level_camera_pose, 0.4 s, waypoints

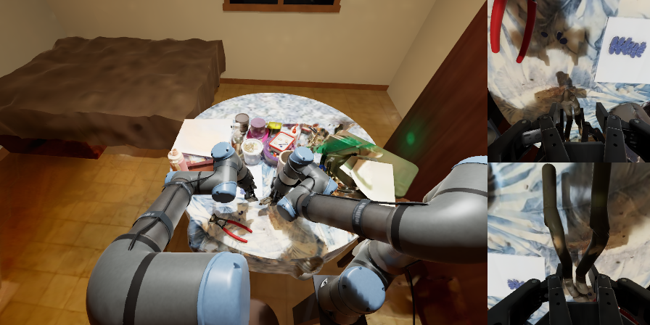R 116 857 490, -27 96 -3, 9 0 -100, 38. L 36 802 491, 38 93 3, -4 -2 100, 55. Camera 937, -1 77 64, 100 2 0
R529714373473596497509500400038 L509701373538593503496498600055

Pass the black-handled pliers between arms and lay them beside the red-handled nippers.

R527714373473596498506500400000 L509701373538592503496498600055
